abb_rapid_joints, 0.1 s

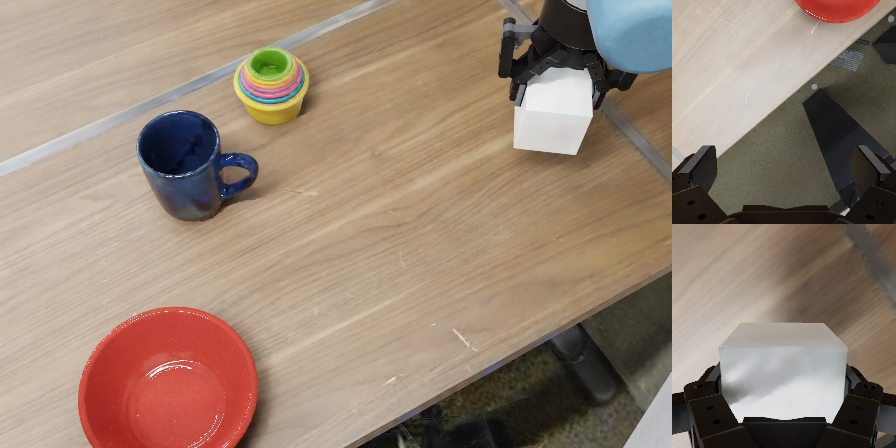R joints -215 -81 118 -127 -90 3, 473 -410 117, 0 0 -100, -61 -79 0, 62. L joints -204 -116 117 -89 -90 18, 325 252 311, -2 1 -100, -67 -74 1, 85. Camera 111 59 793, 44 -25 -86, -50 -87 0
T_ROB_R: MoveAbsJ [-214.5,-80.6,118.0,-127.3,-89.8,3.4], vmax, fine, tool0;
T_ROB_R: g_MoveTo 62.3;
T_ROB_L: MoveAbsJ [-204.0,-116.4,117.0,-89.1,-89.8,17.8], vmax, fine, tool0;
T_ROB_L: g_MoveTo 84.9;

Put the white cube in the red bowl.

T_ROB_R: MoveAbsJ [-202.6,-80.3,117.3,-127.0,-89.8,15.3], vmax, fine, tool0;
T_ROB_R: g_MoveTo 22.2;
